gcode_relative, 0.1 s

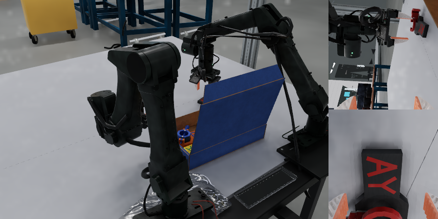R 424 -171 60, 2 -7 -100, 96 30 0, 63. L 303 171 151, 29 -96 -5, -11 2 -99, 47. Camera -404 589 625, 71 -48 -51, -56 -83 0

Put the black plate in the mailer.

T1 G91 G1 X-0.5 Y-0.5 Z0.0 A0.0 B0.5 C0.0 S62.1
T2 G91 G1 X0.0 Y0.0 Z0.0 A0.0 B0.0 C0.0 S46.0
